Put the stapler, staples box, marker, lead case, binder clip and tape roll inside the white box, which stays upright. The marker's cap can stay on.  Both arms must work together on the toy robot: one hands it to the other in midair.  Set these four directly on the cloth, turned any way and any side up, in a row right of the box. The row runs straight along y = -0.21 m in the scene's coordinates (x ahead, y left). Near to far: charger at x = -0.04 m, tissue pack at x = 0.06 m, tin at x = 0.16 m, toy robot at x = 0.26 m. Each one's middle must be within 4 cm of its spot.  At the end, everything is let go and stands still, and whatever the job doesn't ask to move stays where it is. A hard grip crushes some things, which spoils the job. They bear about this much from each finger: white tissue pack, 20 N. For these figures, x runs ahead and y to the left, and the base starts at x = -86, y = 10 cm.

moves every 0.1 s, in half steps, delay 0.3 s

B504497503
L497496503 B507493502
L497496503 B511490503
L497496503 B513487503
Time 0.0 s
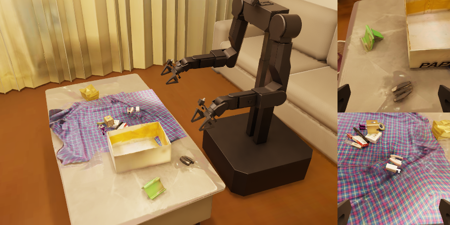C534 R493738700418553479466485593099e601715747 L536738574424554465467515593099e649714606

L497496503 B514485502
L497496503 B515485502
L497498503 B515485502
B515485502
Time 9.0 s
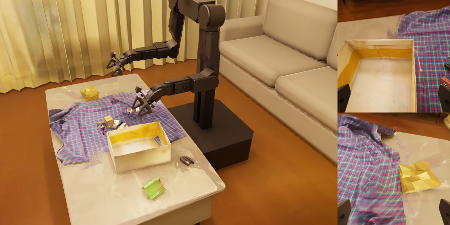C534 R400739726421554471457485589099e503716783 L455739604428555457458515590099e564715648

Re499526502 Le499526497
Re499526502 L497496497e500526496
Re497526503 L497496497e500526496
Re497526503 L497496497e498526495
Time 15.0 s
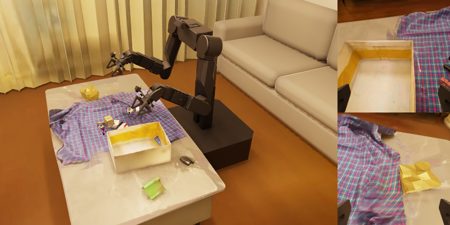C534 R400738726421554471457485589099e489756781 L455738605428554458458515590099e554755639

R500506500e486522496 L502508501e492522494
R500506500e486522496 L502506501e490522493
R500506500e488522497 L500504500e490522493
R501506498e489522495 L500504500e488522492
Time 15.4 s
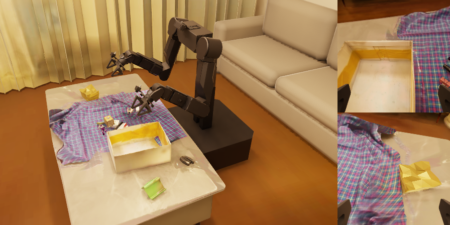C534 R400738726421554471457485589099e488759780 L454738605428554458458515590099e552757638

R501506498e486522496 L500508500e490522493
R500504500e486522496 L500506500e490522493
R500506500e486522496 L500506500e488522492
R500506500e486522496 L500504500e488522492
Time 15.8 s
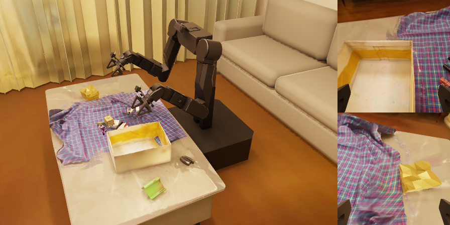C534 R400738726421554471457485589099e486761780 L455738605428554458458515590099e551760637

R500506500e486522496 L500506500e490522493
R500506500e486522496 L500506500e488522492
R500506500e486522496 L500506500e491522491
R500504500e486522496 L501506498e491522491
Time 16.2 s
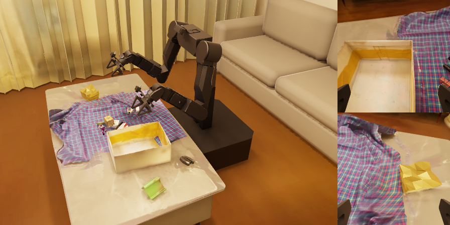C534 R400738726421554471457485589099e484764779 L455738605428554458458515590099e550762636

R500506500e486522496 L500506500e488522492
R500508500e488522497 L500506500e488522492
R500506500e487522494 L500506500e488522492
R500506500e487522494 L500508500e488520492
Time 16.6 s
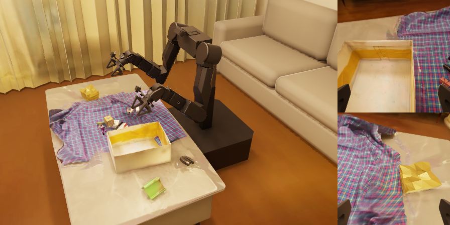C534 R400738726421554471457485589099e482766778 L455738605428554458458515590099e548764635

R500506500e486522496 L500506500e488520492
R502508501e486520496 L502506501e488520492
R500506500e486520496 L500506500e488520492
R502504501e483520494 L502506501e484520491
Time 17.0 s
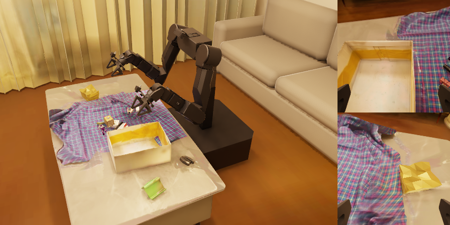C534 R400738726421554471457485589099e480768778 L454738605428554458458515590099e546766634

Re481522494 Le483522488
R500510500e485526495 L499510502e486524492
R500516500e486526496 L499516502e488526492
R500514500e488524497 L499514502e490524493
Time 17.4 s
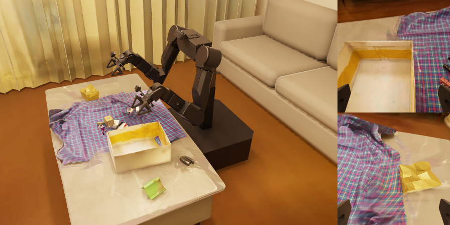C534 R400737726421554471457485589099e478769777 L455737605428554458458515590099e544768633

R500512500e491520496 L499514502e492520494
R500512500e493518497 L499512502e493516497
R502510501e493514497 L501510503e491514496
R502508501e489512495 L501506503e490512493
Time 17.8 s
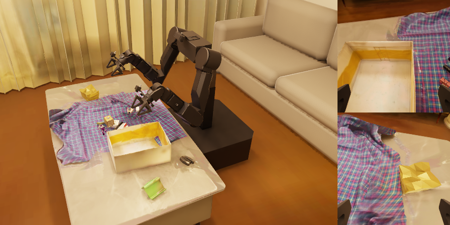C534 R399738726421553471457485589099e476771776 L455737605427554458458515590099e543770631

R501504498e491514496 L499504502e489514495
R503506499e489512495 L499506502e490512493
R503504499e489512495 L501504503e488512492
R502504501e486514496 L501504503e488512492
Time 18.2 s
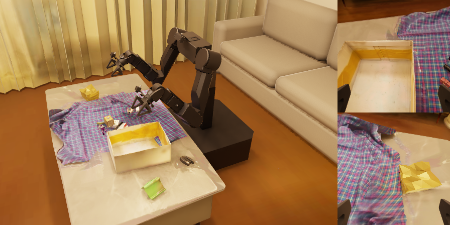C534 R399739726421554471457485589099e476772776 L455738605427554457458515590099e543771631

Re487514494 Le488514492
R502508501e490514498 L501508503e490514493
R502506501e486514496 L499506502e488514492
R501504498e488514497 L497504501e490514493
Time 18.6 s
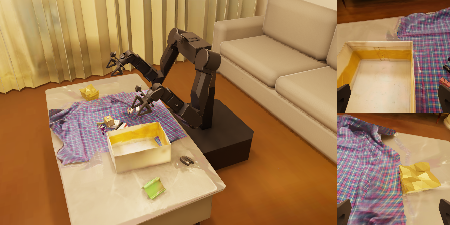C534 R399738726421553471457485589099e475773776 L454737605427554458458514590099e542771631

R502508501e489514495 L501508503e490514493
R502504501e486514496 L501506503e488512492
Re486514496 Le490514493
R502508501e488514497 L502508501e490514493
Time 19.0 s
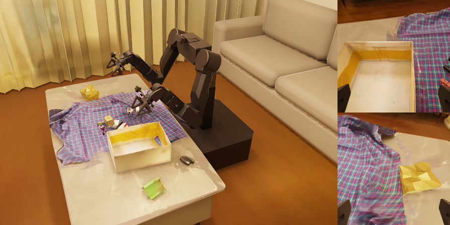C534 R400738726421554471457485589099e475773776 L455738605427554458458514590099e541772631

R501504498e488514497 L499504502e490512493
R502506501e491512496 L499506502e492512494
R500504500e489510495 L501504503e492510494
Re491510496 Le494510495
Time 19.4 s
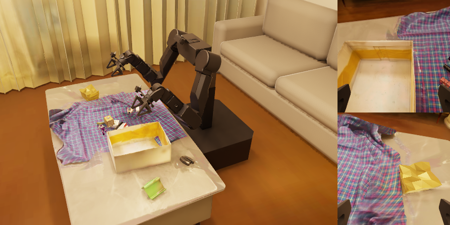C534 R399738726421553471457485589099e474774776 L455738605427554458458515590099e541773630

R503506499e495508498 L501506503e495508496
R502506501e495506498 L501504503e495506496
R502504501e495506498 L501504503e495506496
R502504501
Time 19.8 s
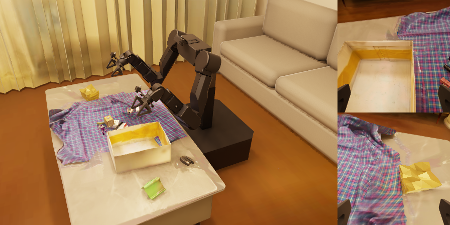C534 R399739726421553471457485589099e474775775 L454738605427554458458515590099e540773630

R502504501
R502504501
hold
L490502507498504499500e497500497
L467500524495518496500e485490489
L435500552491536491500e470476475
L407500574486548487500e453462463
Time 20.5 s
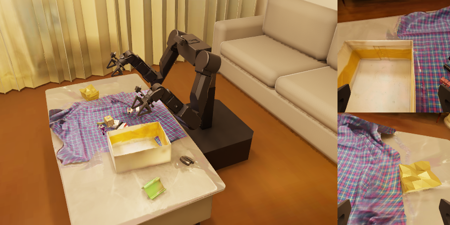C534 R400739726421554471457485589099e474775775 L455738605427554458458514590099e540773629

L396510593482560481500e444448455
L396518608477568478500e437436449
L407528612474572475500e435424446
L425542611477574470500e435412446
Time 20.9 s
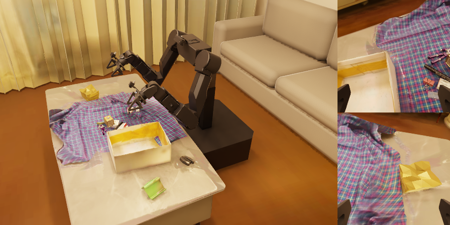C534 R400739726421554471457485589099e474775775 L442736618420556477488523597099e534767625

L445552596477572468500e436402449
L468558571476568465500e443396452
L487562543479558464500e451392458
L500556513483550464500e460392462
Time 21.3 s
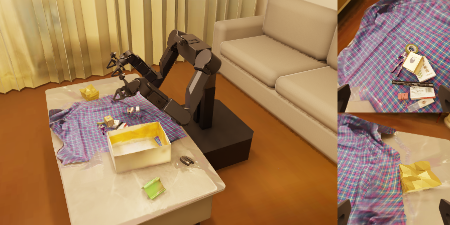C534 R400739726421554471457485589099e474775775 L426740645426566513545535582099e522752614

L513550486487542466500e468394468
L513536462490530469500e477400474
L517524448493522473500e483408479
L514512445496514476500e489420486
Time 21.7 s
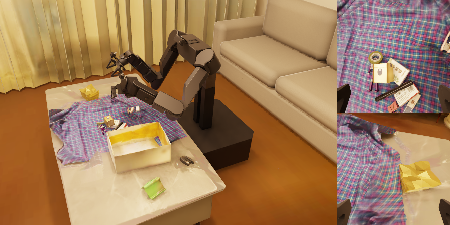C534 R400739726421554471457485589099e474775775 L426748657454582535584527546099e512731606

L510506443498508481500e493434490
L506504452497504488500e496452494
L503504464497498492500e500472496
L498506479e499490497
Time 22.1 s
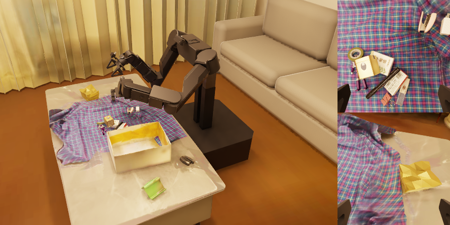C534 R400739726421554471457485589099e474775775 L430750652476588541595513528099e509714602

L498506490
L496506494
L496504494
L498504495
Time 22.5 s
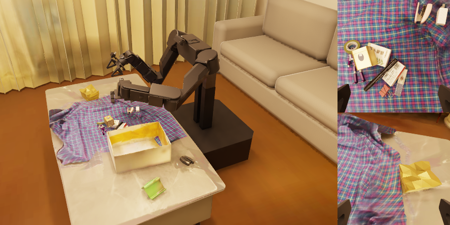C534 R400739726421554471457485589099e474775775 L431750647480589541596509527099e508708601

L498504495
L497504497
L497502497
hold
hold
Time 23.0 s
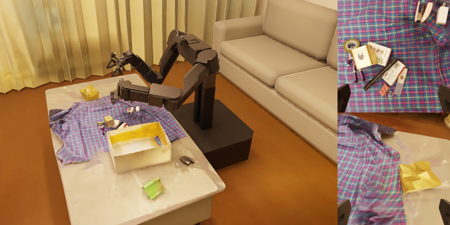C534 R400739726421554471457485589099e474775775 L431750647481589540596509527099e508708601

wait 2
L501510512498504499500
L503518523495506496500
L504538559491510491489
L503552589487516490489
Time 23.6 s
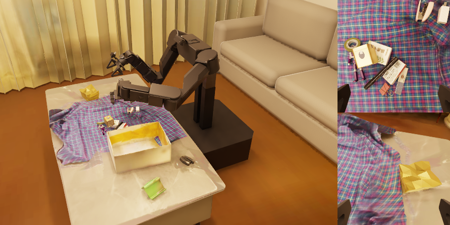C534 R400739726421554471457485589099e474775775 L431750646481589540596508528099e508708602

L509566621483526488482
L513578629481526485488e425506571
L518584634482526483483e422504583
L516580622477528483490
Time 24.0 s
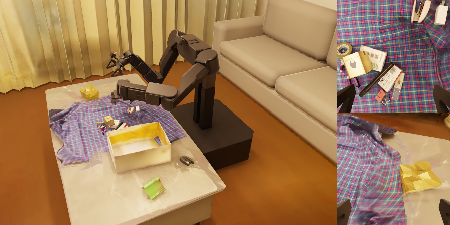C534 R400739726421554471457485589099e473775775 L431756655487593534597505522085e502708607

L506562611482522487486
L503564598485516489492
L506568558491510491495e464510565
L512576527496504494500e482518540
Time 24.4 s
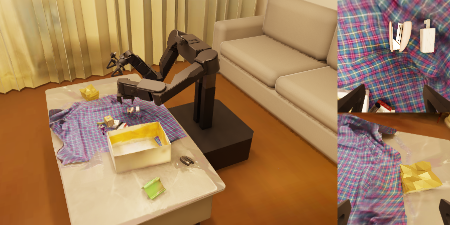C534 R400739726421554471457485589099e473775775 L433771679503598521600496505063e488710622

L508558497495500497500
L506538501
L507526503
L505516504
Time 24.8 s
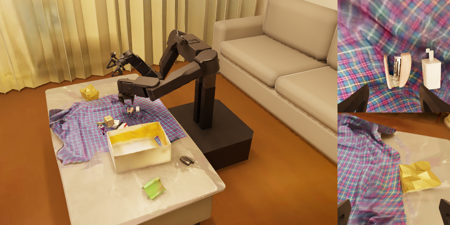C534 R400739726421554471457485589099e474775775 L434782691508599514600492498057e480711635

L505510504
L504510506
L506510507
L506510507
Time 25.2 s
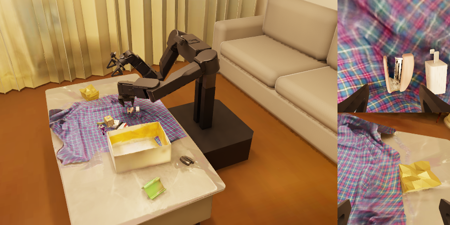C534 R400739727421554471457485589099e474775775 L434785690508599514600492499057e481713635

L506508507
L504506506
L502502505
L500502504
hold
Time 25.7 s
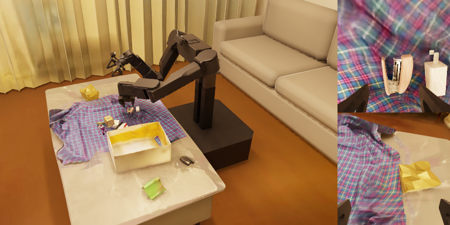C534 R400739727421554471457485589099e474775775 L434786690509599514600491499057e481714635

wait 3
L501514503
L504528506
L507540508
L505546504
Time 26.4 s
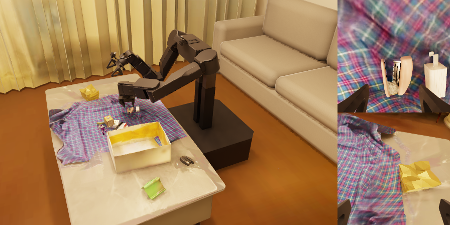C534 R400739727421554471457485589099e474775775 L434786691509599514600492498057e481715636

L500534500
L501522498
L497510497498498499495
L498506499498498499495
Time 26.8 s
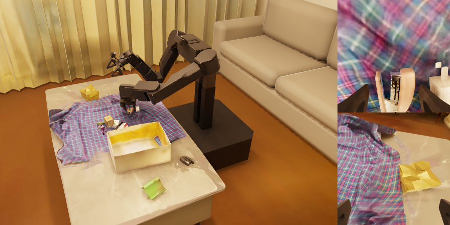C534 R400739727421554471457485589099e474775775 L436794692509599514600491498057e481719637

L498502499500500500492
L500502500500500500492
L499502497500500500492
L499502497500500500492
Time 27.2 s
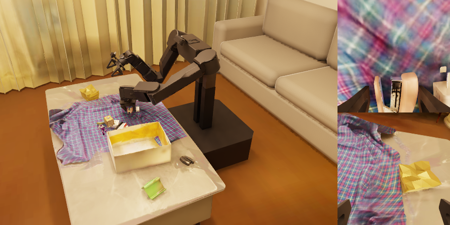C534 R400739727421554471457485589099e474775775 L436795692509599514600491498050e481720638

L499502497500498500492
L499502497500498500492
L499502497500500500495
L499502497500500500495
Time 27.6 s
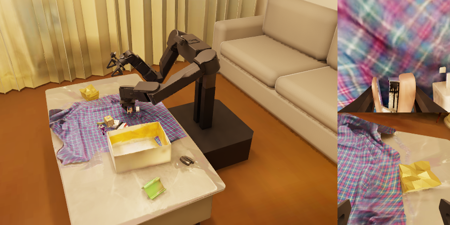C534 R400739727421554471457485589099e474775775 L436795692509599514600491498041e481720638

L499492497500500500506
L499484497
L498466499
L498452499
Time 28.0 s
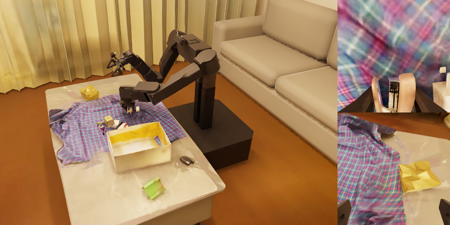C534 R400739727421554471457485589099e474775775 L436795692509599514600491498040e481720638

L494454495
L494468493
L500484496
L499488497
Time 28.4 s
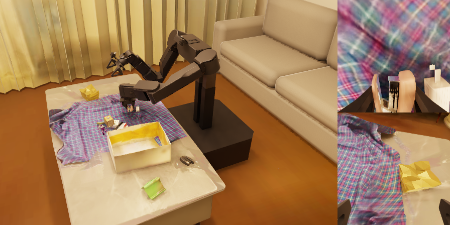C534 R400739727421554471457485589099e474775775 L436790693510598514599490499040e481718637

L498490495
L498490495
L498490495
L498490495
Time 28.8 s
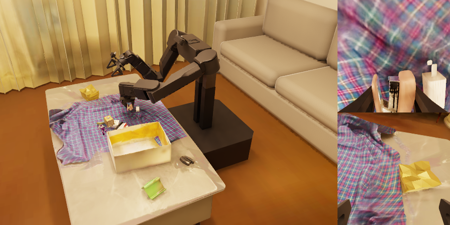C534 R400739727421554471457485589099e474775775 L436789693510598514600490498040e481716637

L497494497
hold
hold
hold
hold
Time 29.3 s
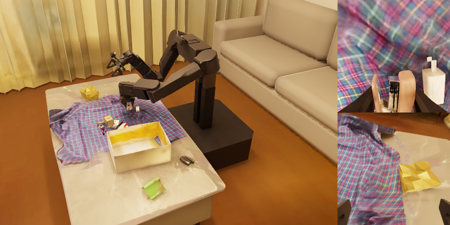C534 R400739727421554471457485589099e474775775 L435787692509599514600491498040e481715636

hold
L502486496500498500500
L503472493
L512456455498494504500
L523446425498490505500
L540450388498488505500e559446395
L545452382499488506500e571444396
L551460374496492505500
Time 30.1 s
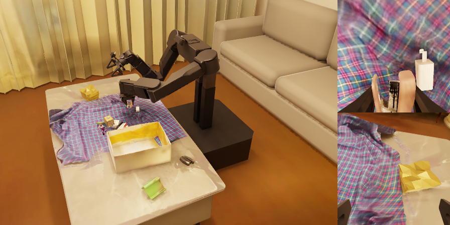C534 R400739727421554471457485589099e474775775 L437780688508599514600491502040e484711630

L555470380499490502500
L552472381498488504500
L548466379498488505500
L547462378498488505500e592460438
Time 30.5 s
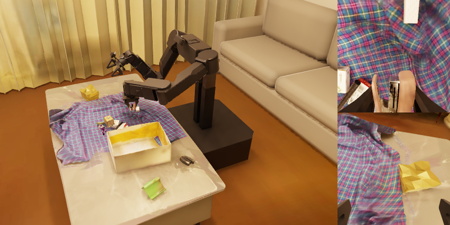C534 R400739727421554471457485589099e474775775 L445770663503599514599496512040e498701610

L542458379499486506500e591462449
L543462372498486505500
L547472372498486504500
L542468370497484503500
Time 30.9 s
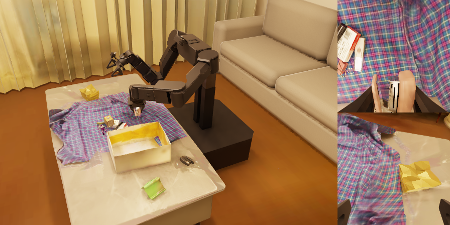C534 R400739727421554471457485589099e474775775 L455762638498599514598499520040e517695596

L533460364495480506500
L534464362497478507500
L538472359497478507500
L535508371497478507500
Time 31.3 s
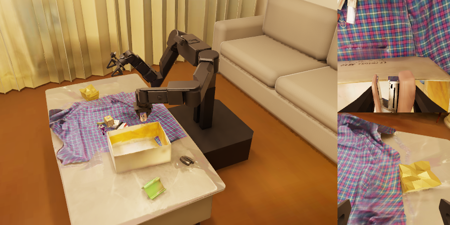C534 R400739727421554471457485589099e474775775 L466756615496599513596500527040e534690588

L528540390499478508500
L523600436504482502500
L517634464504484500500
L506636492506488501500
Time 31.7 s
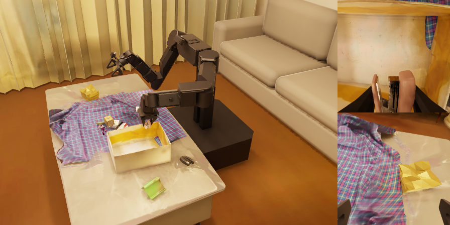C534 R400739726421554471457485589099e474775775 L473752589488599509593508537040e547690585

L498626504504490502500
L492602512502494501500e481544507
L499586513e481530507
L505566498
